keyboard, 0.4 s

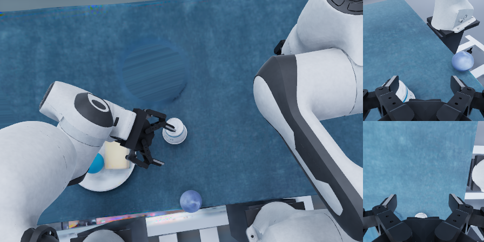R 223 694 235, 3 100 -4, 17 -4 -98, 85. L -39 870 132, 74 63 -23, -32 3 -95, 85. Camera 994, 0 97 22, 100 0 0

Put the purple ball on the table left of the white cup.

L> d14 f6 s30 i1 e13 j1 x1
